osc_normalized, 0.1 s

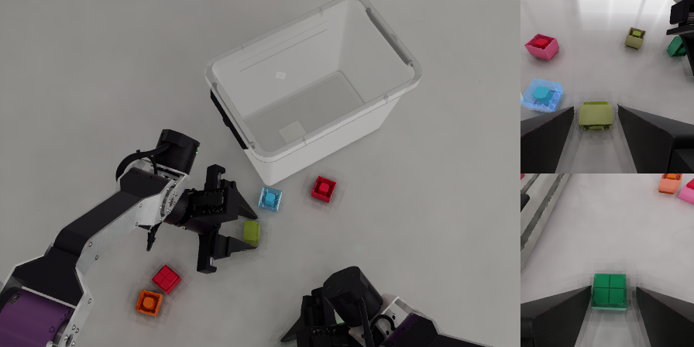R 155 -38 16, -3 65 -76, 100 5 0, 48. L 348 13 28, -7 -71 -70, -99 11 0, 48. Camera 49 11 946, 40 -2 -92, -5 -100 0

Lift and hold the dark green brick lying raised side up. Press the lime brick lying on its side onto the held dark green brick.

[-0.003, 0.000, -0.004, -0.008, 0.000, 0.002, 0.90, -0.001, -0.001, -0.002, 0.000, 0.000, 0.000, 0.90]
